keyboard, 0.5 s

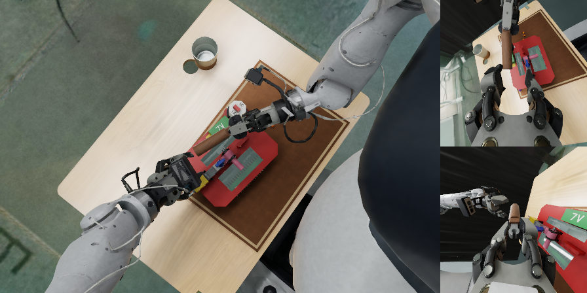R 29 879 195, -93 13 -34, -1 93 37, 20. L -65 867 107, 60 53 60, 53 30 -79, 42. Camera 1109, 0 98 17, 100 0 0

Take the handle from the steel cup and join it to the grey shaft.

R> d2 r1 s15 k3 q1 j3 x20
